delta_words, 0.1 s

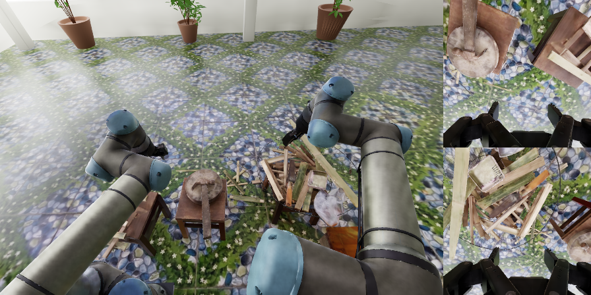R 272 591 591, -14 94 31, -83 6 -56, 72. L -302 643 539, -5 94 34, -95 5 -29, 80. Camera 1150, -2 73 69, 100 3 0

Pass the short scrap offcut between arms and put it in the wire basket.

R left 28 down 36 away 64 tipnear 3 ccw 18 tipright 1 close 13 L right 29 down 61 away 47 tipnear 3 ccw 8 tipright 1 close 11
